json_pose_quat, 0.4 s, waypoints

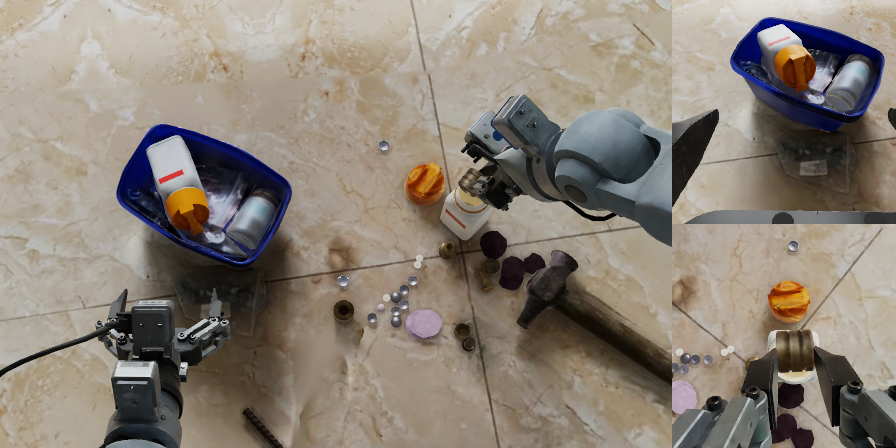R 518 -178 158, 29 26 -92, 67 -74 0, 25. L 423 213 213, 80 -12 -59, -14 -99 1, 101. Camera 104 67 1436, 29 -5 -96, -15 -99 0
{"right": {"position": [0.518, -0.178, 0.158], "rotation": [0.070, -0.916, -0.350, -0.183], "gripper": 0.025}, "left": {"position": [0.423, 0.213, 0.213], "rotation": [0.035, 0.890, -0.063, 0.450], "gripper": 0.101}}

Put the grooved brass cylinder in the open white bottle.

{"right": {"position": [0.514, -0.182, 0.120], "rotation": [0.068, -0.917, -0.351, -0.177], "gripper": 0.012}}
